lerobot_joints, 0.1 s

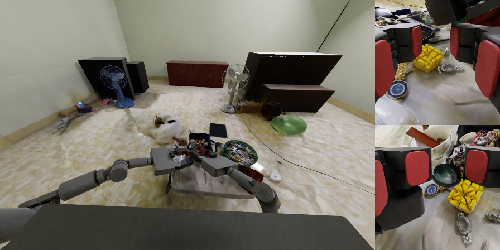R joints 91 -111 -80 -101 31 58 -38, 625 -52 125, 74 50 -45, 37 -86 -35, 11. L joints -103 -65 147 -101 -50 19 24, 597 -24 108, 40 -85 -34, -90 -43 2, 49. Torso joints 79. Base. Camera 133 3 760, 79 2 -62, 3 -100 1
{"right_j1.pos": 91.1, "right_j2.pos": -111.0, "right_j3.pos": -79.8, "right_j4.pos": -100.9, "right_j5.pos": 30.8, "right_j6.pos": 57.5, "right_j7.pos": -38.0, "right_grip.pos": 10, "left_j1.pos": -103.2, "left_j2.pos": -65.5, "left_j3.pos": 147.1, "left_j4.pos": -100.6, "left_j5.pos": -50.0, "left_j6.pos": 19.3, "left_j7.pos": 23.5, "left_grip.pos": 46, "t1.pos": 78.5, "forward.pos": 0.0, "left.pos": 0.0, "turn_left.pos": 0.0}

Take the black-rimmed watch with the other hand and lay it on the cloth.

{"right_j1.pos": 91.1, "right_j2.pos": -111.0, "right_j3.pos": -79.8, "right_j4.pos": -100.9, "right_j5.pos": 30.8, "right_j6.pos": 57.5, "right_j7.pos": -38.0, "right_grip.pos": 2, "left_j1.pos": -104.4, "left_j2.pos": -69.0, "left_j3.pos": 148.1, "left_j4.pos": -96.3, "left_j5.pos": -49.9, "left_j6.pos": 18.3, "left_j7.pos": 24.9, "left_grip.pos": 62, "t1.pos": 78.5, "forward.pos": 0.0, "left.pos": 0.0, "turn_left.pos": 0.0}
